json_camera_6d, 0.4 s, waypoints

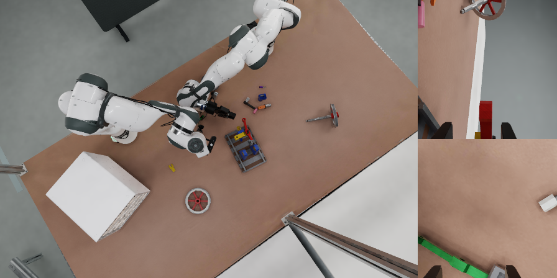R -62 -23 1355, 0 -15 99, -36 92 14, 53. L 146 -136 1408, 93 36 -4, 4 -20 -98, 42. Camera 1466, -1 -18 -98
{"right": {"position": [-0.062, -0.023, 1.355], "rotation": [0.931, 0.360, 0.056, -0.365, 0.921, 0.138], "gripper": 0.053}, "left": {"position": [0.146, -0.136, 1.408], "rotation": [0.355, -0.912, 0.204, 0.040, -0.203, -0.978], "gripper": 0.042}}

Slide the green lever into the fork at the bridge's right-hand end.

{"right": {"position": [-0.114, -0.017, 1.385], "rotation": [0.626, 0.710, 0.322, -0.754, 0.657, 0.019], "gripper": 0.053}, "left": {"position": [0.150, -0.141, 1.406], "rotation": [0.331, -0.922, 0.203, 0.031, -0.204, -0.978], "gripper": 0.043}}
